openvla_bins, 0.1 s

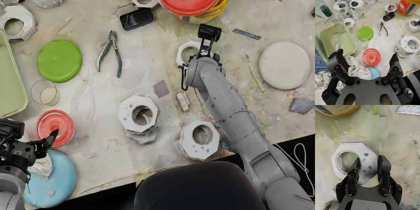R 160 -153 1310, 12 -31 94, 97 24 -4, 50. L -331 56 1042, 10 -73 68, 99 14 0, 121. Camera 1286, 0 -17 -99

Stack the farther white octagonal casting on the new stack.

128 127 121 128 128 128 18 128 128 128 128 128 128 255
